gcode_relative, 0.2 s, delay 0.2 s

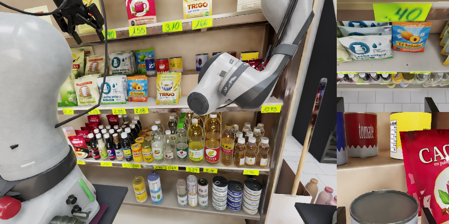R 527 -148 67, 91 -42 -7, -42 -91 -1, 84. L 345 362 288, 46 -1 -89, 0 -100 1, 88. Camera -195 -13 242, 90 21 -38, 18 -98 -10

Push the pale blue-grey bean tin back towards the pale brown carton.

T1 G91 G1 X-18.5 Y9.4 Z-11.3 A0.0 B0.0 C0.0 S85.1
